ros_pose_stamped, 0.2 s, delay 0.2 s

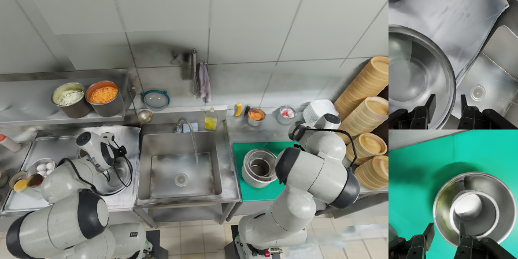R 400 -654 472, -1 -5 -100, -25 -97 5, 40. L 435 390 480, 20 -14 -97, 58 -78 23, 39. Camera -100 -7 1540, 56 -3 -83, -6 -100 -1
right_pose: {position: {x: 0.3998, y: -0.6543, z: 0.4717}, orientation: {x: 0.991, y: -0.128, z: -0.004, w: 0.026}}
right_gripper: {position: 0.0396}
left_pose: {position: {x: 0.4350, y: 0.3896, z: 0.4799}, orientation: {x: 0.941, y: 0.316, z: 0.073, w: 0.097}}
left_gripper: {position: 0.0395}

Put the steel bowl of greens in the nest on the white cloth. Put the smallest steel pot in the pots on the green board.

right_pose: {position: {x: 0.3998, y: -0.6543, z: 0.4717}, orientation: {x: 0.991, y: -0.128, z: -0.003, w: 0.026}}
right_gripper: {position: 0.0397}
left_pose: {position: {x: 0.4641, y: 0.5373, z: 0.4601}, orientation: {x: 0.868, y: 0.479, z: 0.076, w: 0.109}}
left_gripper: {position: 0.0398}
